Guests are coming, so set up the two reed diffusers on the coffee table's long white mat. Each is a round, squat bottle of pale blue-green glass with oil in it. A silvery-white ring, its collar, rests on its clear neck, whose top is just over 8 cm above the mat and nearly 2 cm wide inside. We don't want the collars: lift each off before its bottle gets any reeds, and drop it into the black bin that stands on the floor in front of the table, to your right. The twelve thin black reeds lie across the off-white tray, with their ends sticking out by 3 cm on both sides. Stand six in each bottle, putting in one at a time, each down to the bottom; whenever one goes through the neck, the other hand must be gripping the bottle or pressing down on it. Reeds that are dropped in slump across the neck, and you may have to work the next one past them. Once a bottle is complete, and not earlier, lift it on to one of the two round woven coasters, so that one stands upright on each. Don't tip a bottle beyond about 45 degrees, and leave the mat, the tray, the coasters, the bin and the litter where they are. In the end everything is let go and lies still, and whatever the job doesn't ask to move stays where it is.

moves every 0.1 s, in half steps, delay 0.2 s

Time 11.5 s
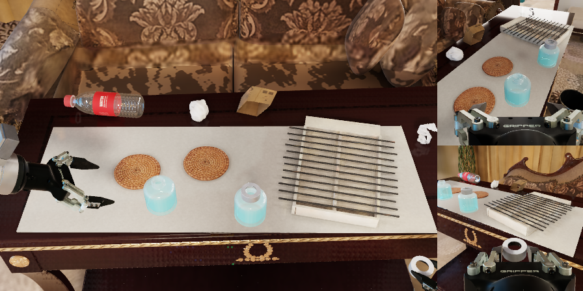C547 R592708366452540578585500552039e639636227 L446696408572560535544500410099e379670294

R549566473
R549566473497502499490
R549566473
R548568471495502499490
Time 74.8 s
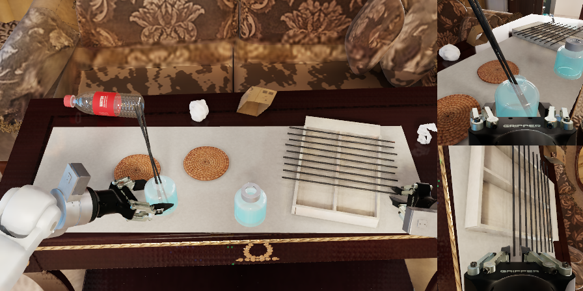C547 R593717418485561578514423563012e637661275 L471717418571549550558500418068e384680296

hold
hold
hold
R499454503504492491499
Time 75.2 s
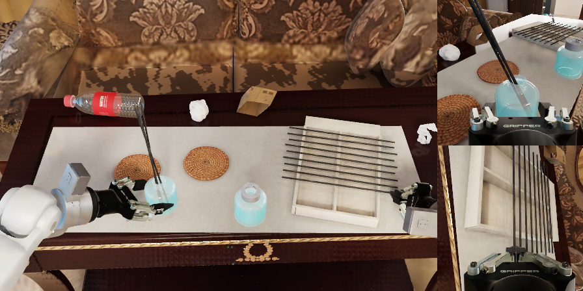C547 R593717418485561578514423563002e637661275 L471717418571549550558500418068e384680296

R499404505510484482499
R491364520518480480499
R481362526519478477499
R485412518511488487499
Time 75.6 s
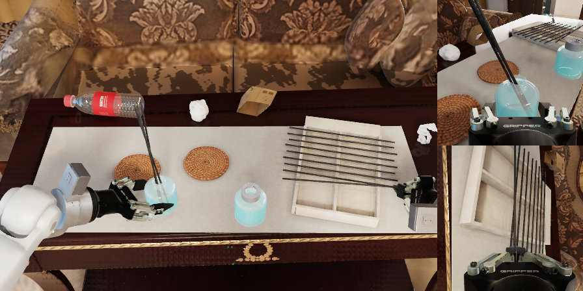C547 R593708418484560578503421561002e638659274 L471717418571549550558500418068e384680296

R490456511506496499499e499504505
R496486505e498508501
hold
hold
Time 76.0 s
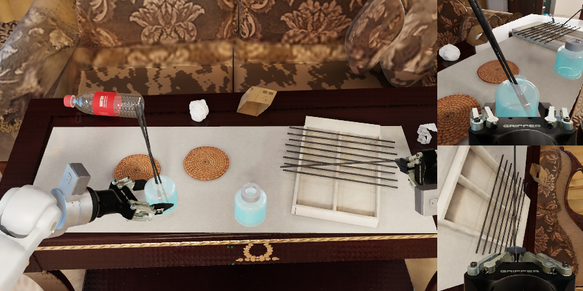C547 R591694421483556581492417556002e638657275 L471717418571549550558500418068e384680296

hold
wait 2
R481468514505492490499
R460442531512482481499
R448424538515480482499
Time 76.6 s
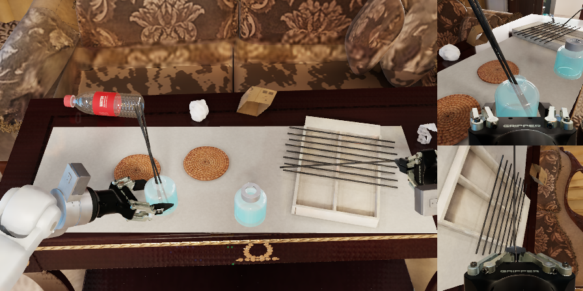C547 R590694421483557581490418556002e637658276 L471717418571549550558500418068e384680296

R457434533513484483499
R455440530513484483499
R452444529513484483499
R451444527512484486499
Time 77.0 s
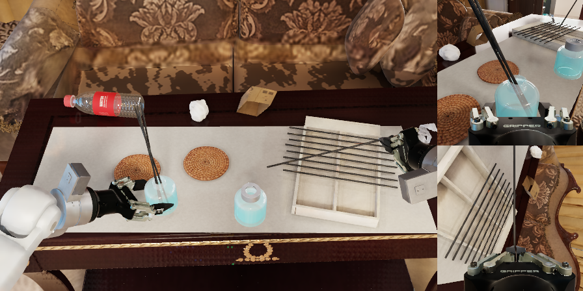C547 R581683427479553583471416546002e634657284 L471717418571549550558500418068e384680296

R451444527512484486499
R453442526511484484499
R449444524511484484499
R450442521512486486499e478496537
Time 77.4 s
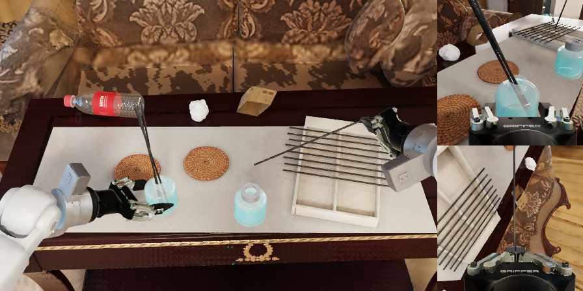C547 R570674433475549584456417535002e631656291 L471717418571549550558500418068e384680296

R448446518511486484499e477496535
R442448516512484486499
R441448515512484486499
R442448512511484484499
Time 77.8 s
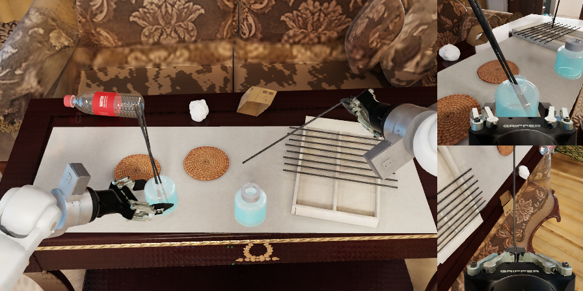C547 R559665436472546584443421524002e627655298 L471717418571549550558500418068e384680296

R440450509511484484499
R439454504511484484499
R437456501511484484499
R433458498514484484499
